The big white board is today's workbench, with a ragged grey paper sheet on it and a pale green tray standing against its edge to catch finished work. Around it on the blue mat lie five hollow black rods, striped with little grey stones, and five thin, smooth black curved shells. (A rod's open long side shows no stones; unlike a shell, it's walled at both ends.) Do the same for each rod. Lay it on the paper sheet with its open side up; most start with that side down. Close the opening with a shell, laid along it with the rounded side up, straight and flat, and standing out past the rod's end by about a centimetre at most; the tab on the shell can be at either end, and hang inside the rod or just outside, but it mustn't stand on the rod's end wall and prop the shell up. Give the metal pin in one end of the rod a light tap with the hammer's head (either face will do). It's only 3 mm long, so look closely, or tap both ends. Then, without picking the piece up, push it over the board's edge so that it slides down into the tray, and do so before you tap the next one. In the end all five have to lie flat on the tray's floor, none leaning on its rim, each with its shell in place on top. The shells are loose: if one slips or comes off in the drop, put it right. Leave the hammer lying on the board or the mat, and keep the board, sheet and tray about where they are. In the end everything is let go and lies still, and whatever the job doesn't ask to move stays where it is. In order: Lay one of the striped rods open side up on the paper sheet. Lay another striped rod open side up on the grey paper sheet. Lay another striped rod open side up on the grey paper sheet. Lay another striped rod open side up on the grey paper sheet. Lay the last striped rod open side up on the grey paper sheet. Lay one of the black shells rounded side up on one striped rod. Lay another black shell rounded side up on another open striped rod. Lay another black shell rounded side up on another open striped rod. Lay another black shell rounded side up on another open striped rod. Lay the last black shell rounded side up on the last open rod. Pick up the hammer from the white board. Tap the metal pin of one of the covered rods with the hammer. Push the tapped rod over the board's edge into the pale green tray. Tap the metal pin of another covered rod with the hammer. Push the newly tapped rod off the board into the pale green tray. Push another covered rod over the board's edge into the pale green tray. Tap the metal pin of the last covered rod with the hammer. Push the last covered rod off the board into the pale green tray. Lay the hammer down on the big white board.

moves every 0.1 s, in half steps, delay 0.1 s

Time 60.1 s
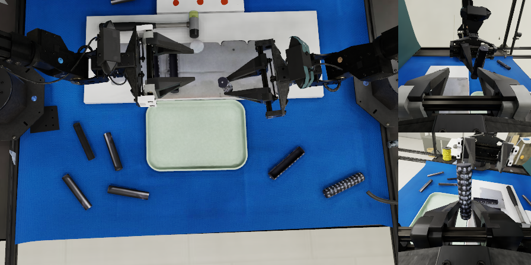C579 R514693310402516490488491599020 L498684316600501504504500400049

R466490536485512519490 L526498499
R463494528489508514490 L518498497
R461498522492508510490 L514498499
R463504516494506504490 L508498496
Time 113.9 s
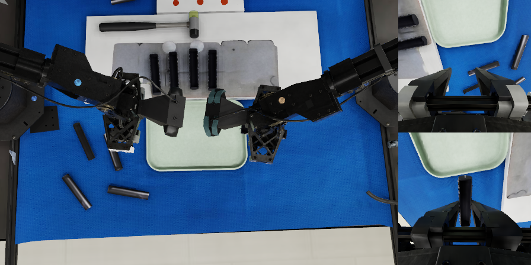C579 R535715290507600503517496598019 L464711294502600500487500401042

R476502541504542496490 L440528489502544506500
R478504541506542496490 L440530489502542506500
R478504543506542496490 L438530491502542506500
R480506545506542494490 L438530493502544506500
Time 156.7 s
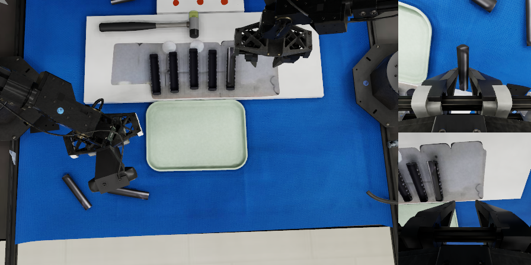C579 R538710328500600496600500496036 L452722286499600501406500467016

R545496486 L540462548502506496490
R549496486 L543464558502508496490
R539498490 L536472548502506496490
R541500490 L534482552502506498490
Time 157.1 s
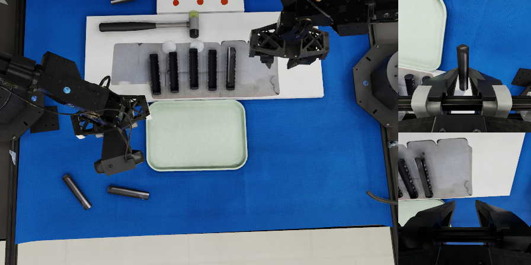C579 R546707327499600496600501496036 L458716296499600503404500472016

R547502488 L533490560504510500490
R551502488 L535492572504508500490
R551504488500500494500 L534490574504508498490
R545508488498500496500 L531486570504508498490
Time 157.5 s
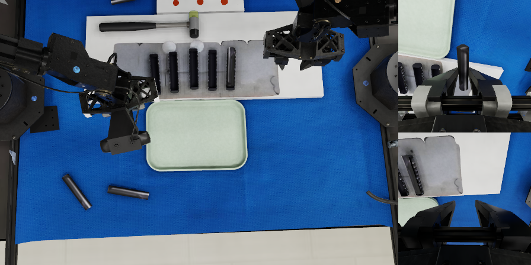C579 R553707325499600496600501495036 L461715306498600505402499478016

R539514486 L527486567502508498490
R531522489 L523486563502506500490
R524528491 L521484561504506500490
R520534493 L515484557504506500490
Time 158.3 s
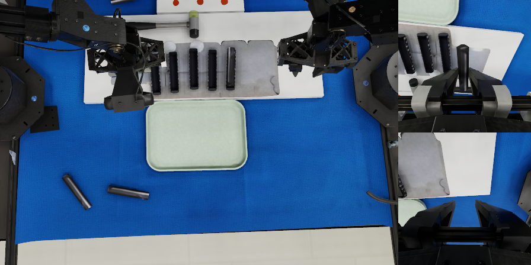C579 R560712323500600495600500495036 L465712326497600508401498488016

R508514498 L502508534502502500490
R506512498 L505508524
R504506500500500498500 L501514514
R502502502 L501518512502502502490
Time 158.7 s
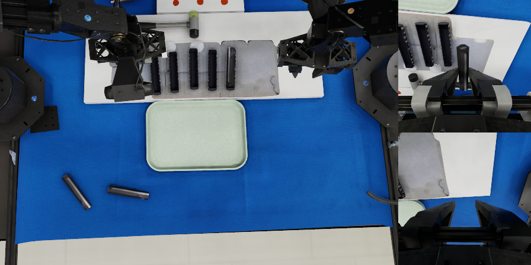C579 R560713323500600495600500495036 L465712330498600509401499489016

R502502502502500498500 L500516510
R502502502 L500514510
R502504500 L498518506500498502490
R502504500 L500512506
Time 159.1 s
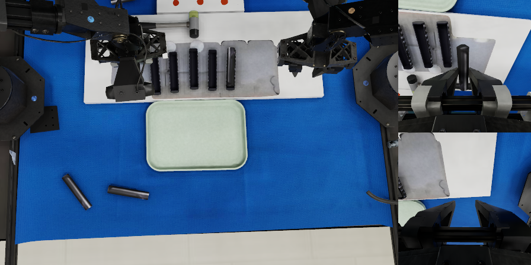C579 R560713324499600496600501495036 L465715331497600509401498489016

L500508506
R502504498 L502500500498500498490
R502504498 L504496498
R502504498 L504494498
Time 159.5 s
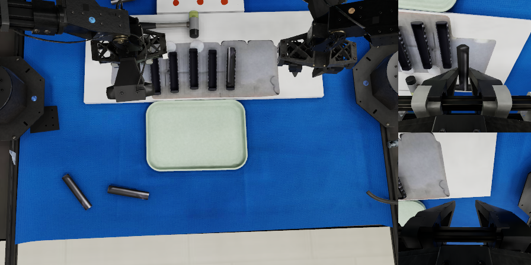C579 R560713324499600496600501495036 L465716331497600509401498489016

L506494500
R502504498 L506494500
L506494502
R502504500 L506494500
R502504500 L506494500
L506494502
L506494502
L508494500
L506494500
L506494500
L506494502
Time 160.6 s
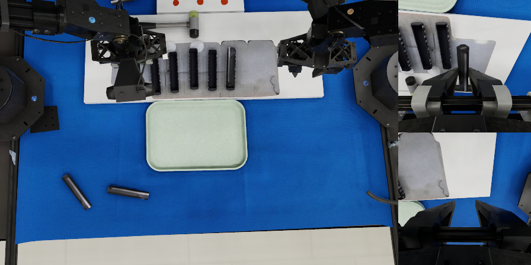C579 R560713324500600496600500495036 L465716331497600509401498489016

L506494502
L506494500
L506494500
L508494500
L506494500
L506494502
L506494502
L506494500
L506494502
L506494500
L506494500
L506494502
L506494502
L508494500
L520500497
L532504492500502500490
L549506490
L557506485502502496490
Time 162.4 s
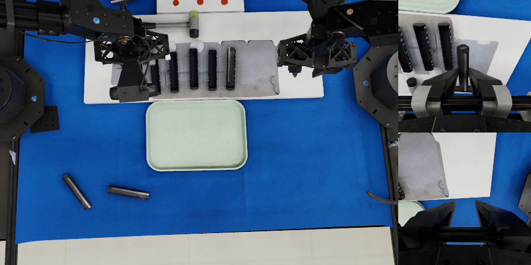C579 R560713324500600496600500496036 L467717331496600509401497489016

L555508487502502494490
L547512488
L528518493
L512522495500502498490
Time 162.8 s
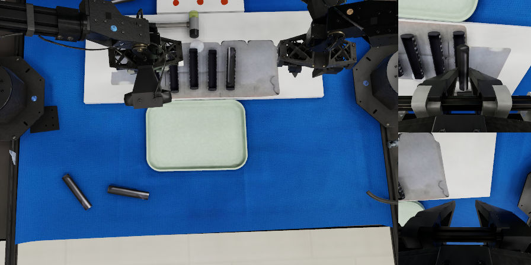C579 R560713324500600496600500496036 L473719329497600509401498490016

L504520496
L500522496
L500522498
L502516498
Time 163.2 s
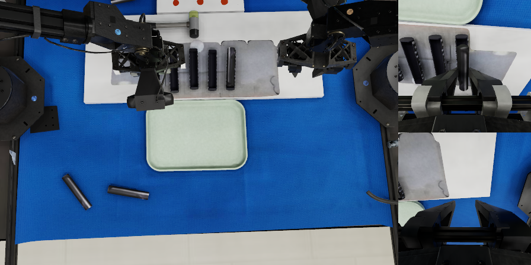C579 R560713324500600496600500496036 L474723328498600509400499490016

L500516498
L500516498
L500512496
L500506496
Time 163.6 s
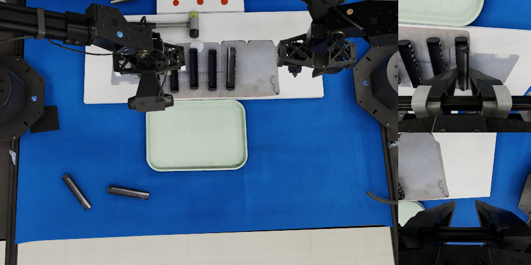C579 R560713324500600496600500496036 L474725328498600509400499491016

L504500498
L506496498
L506496498
L508496498
L510496498
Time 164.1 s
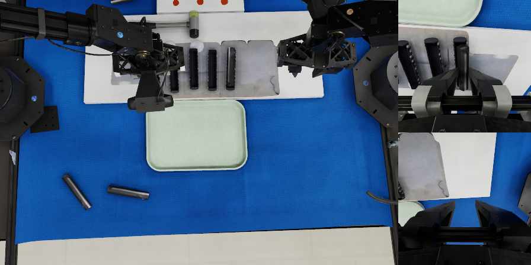C579 R560713324500600496600500496036 L473726328497600509400498490016

L510496498
L510496498
L510496498
L510494498
L510496498
L510496498
L510496498
L510496498
L512494499
L510496498
L510494498
L508496498
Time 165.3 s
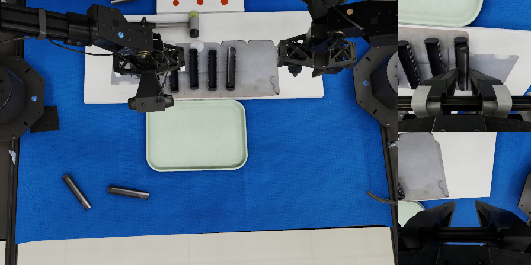C579 R560713324500600496600500496036 L474726328497600509400498490016

L510496500
L510494498
L508496498
L508496498
L508496500
L508496498
L508496498
L508496498
L508496500
L508496498
L510490504500502496490
L515482511500500492490
L515482511502500492490
L514482509502500492490
L510490504500500496490
L504496502
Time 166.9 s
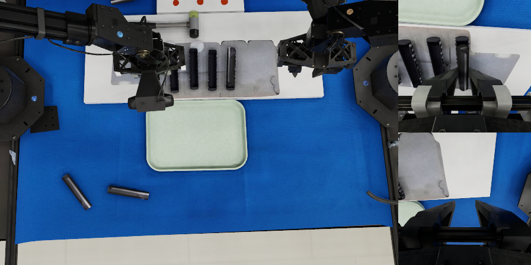C579 R560713324500600496600500496036 L474725329498600509400499491016

L500500498498500500490
L500502498
hold
hold
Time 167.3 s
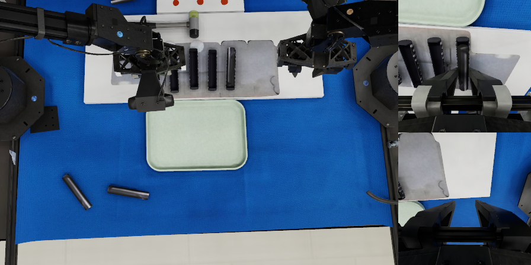C579 R560713324500600496600500496036 L474725328499600509400500491016

hold
hold
L500500502500500502521
L500500502500500500521
L502500502500500500516
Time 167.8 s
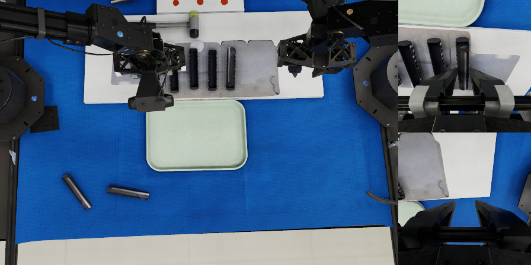C579 R560713324500600496600500496036 L474725328498600508400499491027

hold
hold
hold
hold
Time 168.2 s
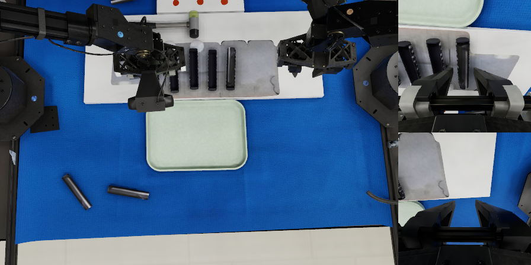C579 R560713324500600496600500496036 L474726328498600508400499491036

L502496502
hold
L508472494500496496500
L514446491500494494500
L518434465500480490500
L517436437498470490500
L514454417498464492500
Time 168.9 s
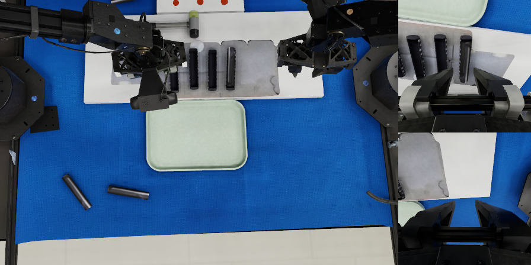C579 R560713324500600496600500496036 L475719326499600508402500482036

L512470408496462492500
L511480438498478494500
L507488438498476494500
L503496432498468496500
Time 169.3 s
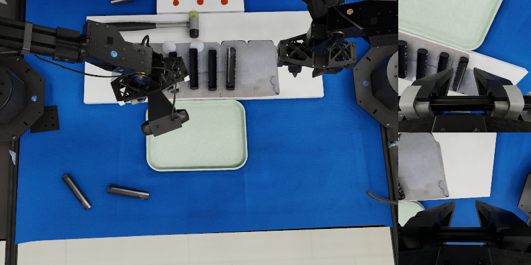C579 R560713324500600496600500496036 L476715313500600507407502462036

L503498442498478498500
L499496434498476498500
L499494428498466496500
L499496444498476496500
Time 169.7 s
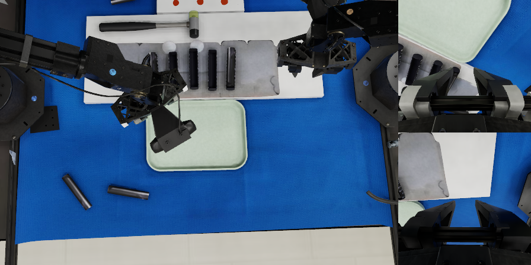C579 R560713324500600496600500496036 L476715303499600506417503445036

L495496436498478496500
L493496430496468496500
L495496442498476496500
L493498436498478496500
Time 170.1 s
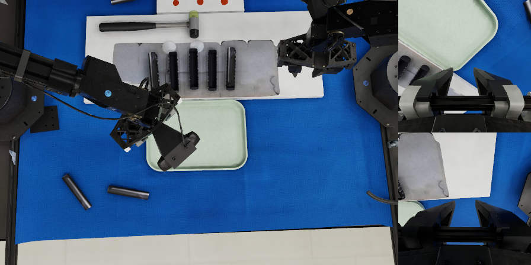C579 R560713324500600496600500496036 L474715293500600505428503431036

L487498431498470496500
L486498421496466496500
L484498417496466496500
L484498423496468496500
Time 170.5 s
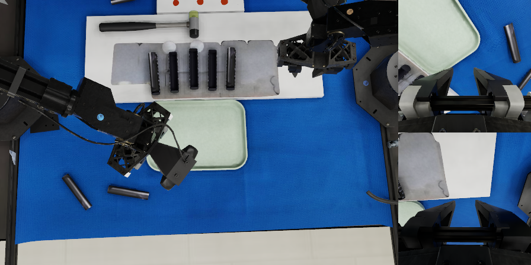C579 R560713324500600496600500495036 L471716281500600504443503418036

L482498427496470496500
L479498435496472498500
L479500439496474498500
L475506447498474498500
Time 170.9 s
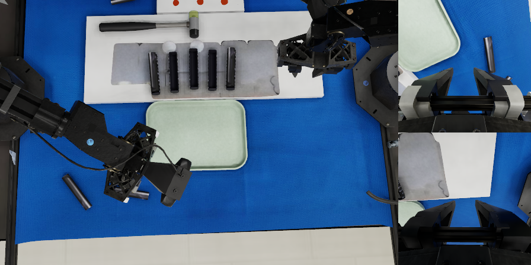C579 R560713324500600496600500495036 L467716270500600502461502408036

L470512453500476500500
L472514459500482500500
L472518465500484502500
L475522471500486502500
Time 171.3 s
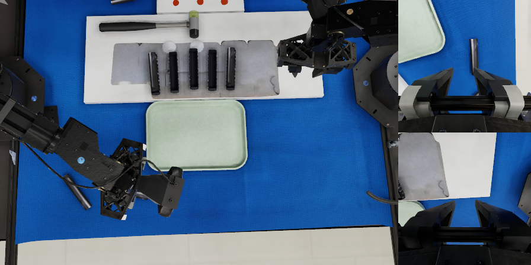C579 R560713324500600496600500495036 L463717262500600501476501403036

L479524475500488502500
L483520485500494500500
L486518491502496500500
L488518493
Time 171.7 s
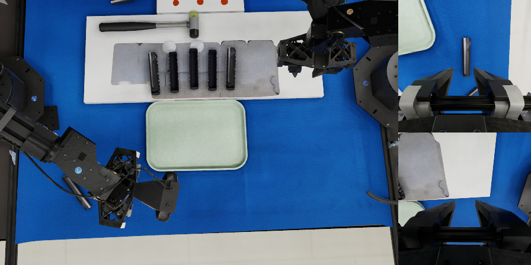C579 R560713324500600496600500495036 L461720258499600500482500402036

L488520493
L490520498500498500500
L490520498
L490514500
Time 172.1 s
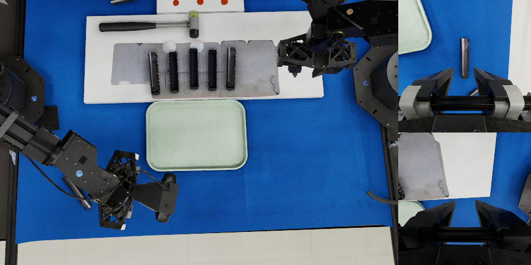C579 R560713324500600496600500495036 L460723258499600500484500401036

L492508500
L494504500
L496500500
L496500500
L496500500
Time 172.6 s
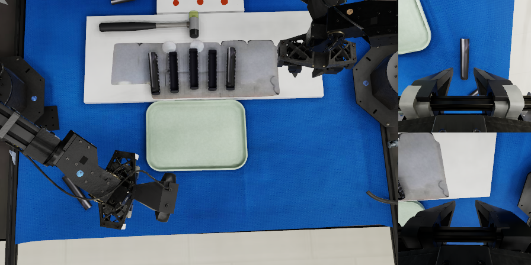C579 R560713324500600496600500495036 L460724258499600500484500401036

hold
L496500498
hold
L496500498
L496500500
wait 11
L498512498500502500507
L496526496500500500507
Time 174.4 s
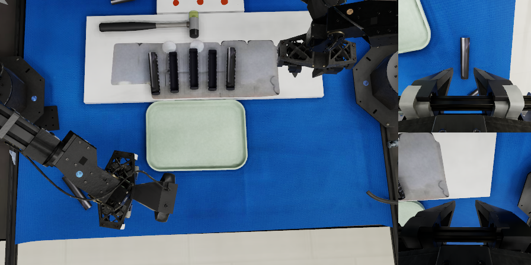C579 R560713324500600496600500495036 L460724258499600501484500401036

L494536498
L496538500
L496534500502502500500
L496530500
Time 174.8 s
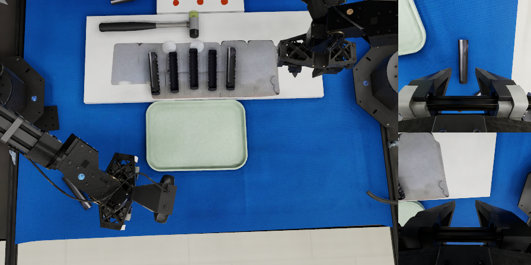C579 R560713324500600496600500495036 L459729257500600500484500401042

L496524500
L498520502
L500520502
L498518502
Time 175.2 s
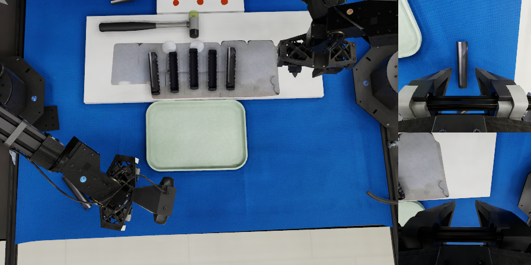C579 R560713324500600496600500495036 L459732257500600501483501401042

L498518502
L498518502
L498514502
L498510502
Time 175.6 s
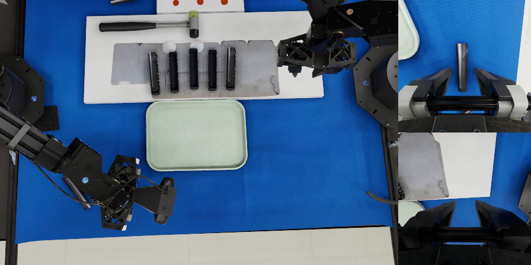C579 R560713324500600496600500496036 L459734257500600501483501401042

L500504502
L500502502
hold
hold
hold
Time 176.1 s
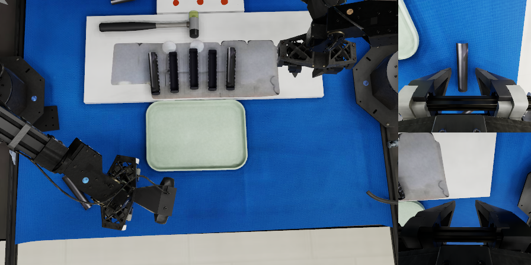C579 R560713324500600496600500496036 L459734257500600501483501401042

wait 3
L504498498
hold
hold
L502498498498500500467
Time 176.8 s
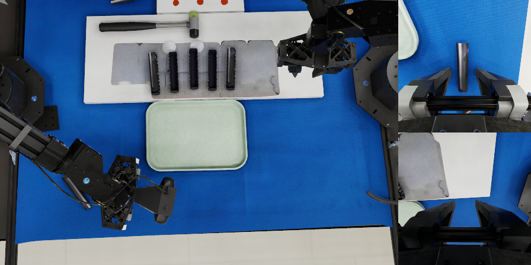C579 R560713324500600496600500496036 L459734257499600501483501401042

L502500500498500500467
L502500500498500500480
L502500500498500500494
L502500500498500500494
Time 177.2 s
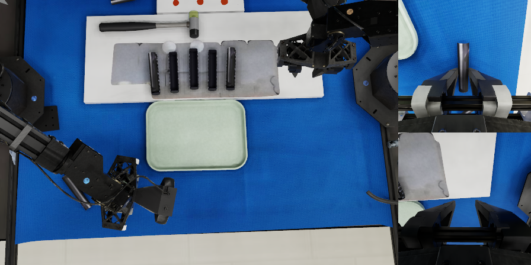C579 R560713324500600496600500496036 L459734257499600501483501401016

L502500500498500500494
hold
hold
hold
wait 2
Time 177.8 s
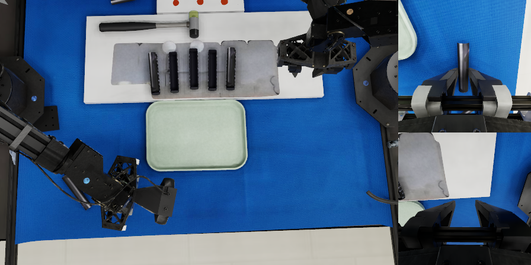C579 R560713324500600496600500496036 L459734257499600500483500402016

hold
L508474502500496498490
L514450505500492496490
L523426515500480494490
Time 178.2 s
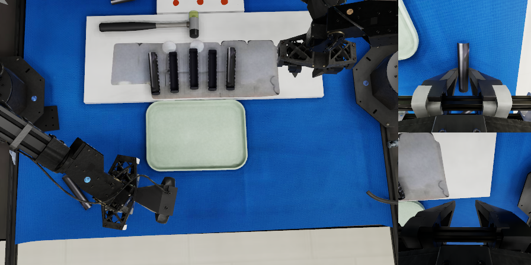C579 R560713324500600496600500496036 L459733257499600501484500401016

L531414528500470494490
L532426540500462496490
L534438546500458496490
L532454550500456496490
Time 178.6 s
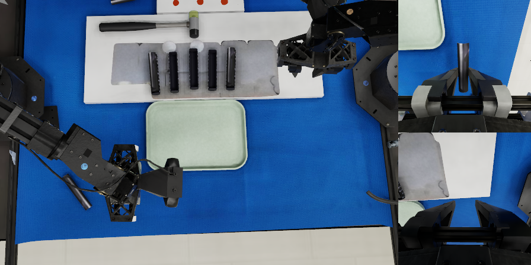C579 R560713324500600496600500496036 L464721262500600501502501400016

L532462550500456496490
L530466549500456496490
L530470549500456496490
L526474549502456496490
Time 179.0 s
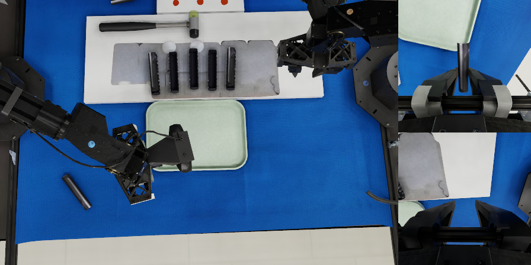C579 R560713324500600496600500496036 L468717270501600502526502403016

L524478551502456496490
L524480551502458496490
L524482551500458496490
L521482553500458496490
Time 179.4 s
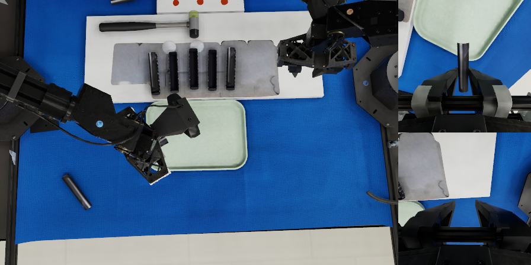C579 R560713324500600496600500496036 L473714280501600503554502416016

L519484557502456496490
L517486555502456496490
L517486555502458496490
L517484555502458494490
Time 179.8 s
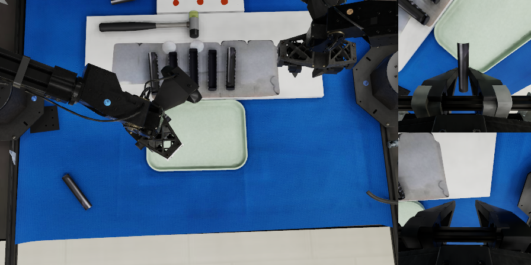C579 R560713324500600496600500496036 L476713289501600504575502434016

L515484557502456496490
L511482557502456496490
L511482559502456496490
L507482556502458496490
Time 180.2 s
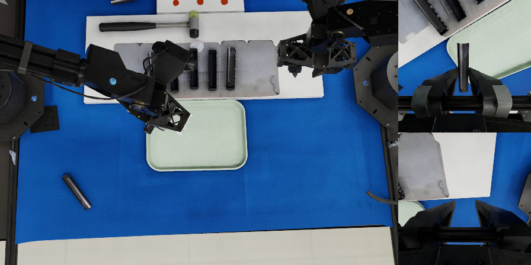C579 R560713324500600496600500496036 L478712298501600505588502453016

L507480556504458494490
L505480552504460494490
L506478550502462496490
L504482546502466496490
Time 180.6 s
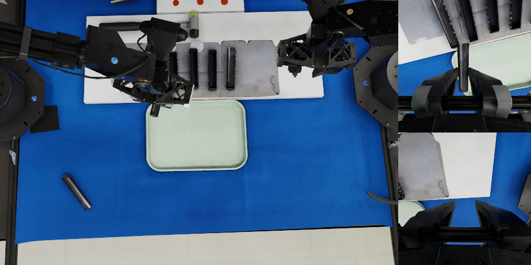C579 R560713324500600496600500496036 L479710309501600507598501480016

L500486544502468496490
L496502536502474498490
L493514528502480502490
L489522521502484504490
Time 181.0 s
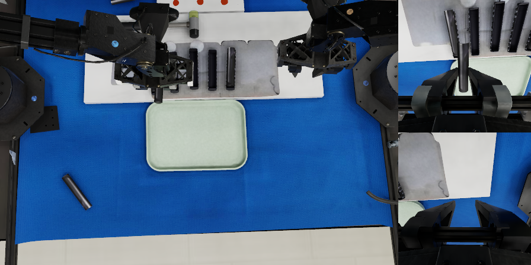C579 R560713324500600496600500496036 L479709315501600508600500497016

L487520513502490506490
L488522509502492504490
L490522510502494504490
L488522507502494504490
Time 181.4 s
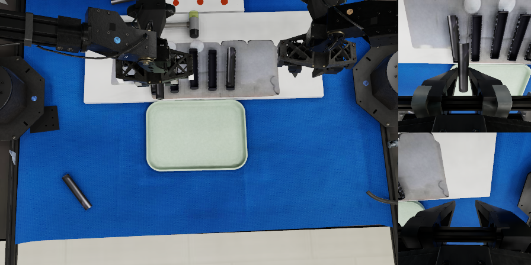C579 R560713324500600496600500496036 L479712318500600508600499504016

L490522506502496504490
L488524503
L490518502
L490512502
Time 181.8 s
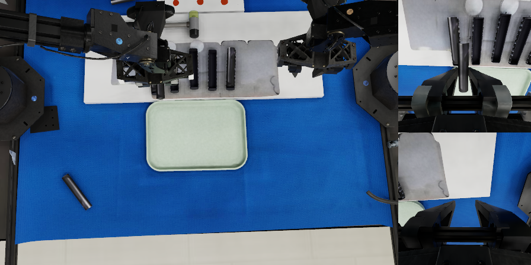C579 R560713324500600496600500496036 L479714319500600508600500506016

L490508498
L490504494500500504490
L490504494
L492504496
L492504496
L492504498
L492504496
L492504496
L490506496
L492504496
L492504498
L494504496
L492504496
L492506496
L492504498
L494502498
L492504496
L492504496
L492504496
L492504496
L492504496
L492504498
L492504498
L492504498
L492504496
L492504496
L492504496
L507504512
L523504527500500500490
L532504540
